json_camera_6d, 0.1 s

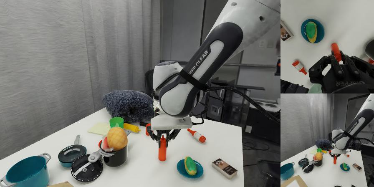R 96 213 645, 3 91 41, -100 4 -2, 26. Camera 487, -1 -95 -32
{"arm": {"position": [0.096, 0.213, 0.645], "rotation": [0.036, 0.407, -0.913, -0.999, 0.043, -0.020], "gripper": 0.026}}

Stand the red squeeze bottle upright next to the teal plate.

{"arm": {"position": [0.094, 0.216, 0.644], "rotation": [0.033, 0.406, -0.913, -0.999, 0.024, -0.025], "gripper": 0.062}}
